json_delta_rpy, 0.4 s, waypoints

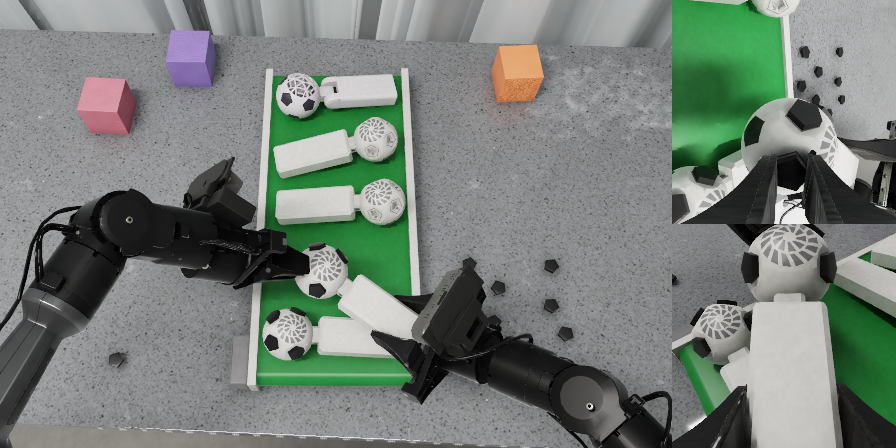R 214 -54 131, 43 75 -51, 85 -53 -6, 44. L 264 62 172, 13 -75 -65, -5 -66 75, 18. Camera -1 0 850, 42 2 -91, 3 -100 -1

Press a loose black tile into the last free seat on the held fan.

{"right": {"position": {"x": -0.2, "y": 0.9, "z": 1.6}, "rotation": {"roll": 0.2, "pitch": -0.2, "yaw": 0.5}, "grip": 0.00}, "left": {"position": {"x": 0.7, "y": -4.8, "z": -3.5}, "rotation": {"roll": 0.3, "pitch": 0.2, "yaw": -0.3}, "grip": 0.13}}
